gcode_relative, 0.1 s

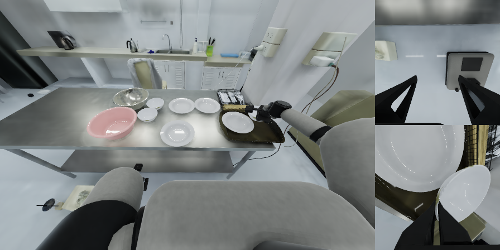R 580 -423 112, 37 -19 -91, 82 -40 41, 5. L 253 351 -175, 15 1 -99, 0 -100 -1, 89. Base. Camera 67 61 582, 69 -2 -72, 0 -100 2

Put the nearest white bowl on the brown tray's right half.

T1 G91 G1 X3.9 Y-22.5 Z-2.6 A-0.1 B-0.1 C-2.3 S0.0
T2 G91 G1 X0.0 Y0.0 Z0.0 A0.0 B0.0 C0.0 S88.7
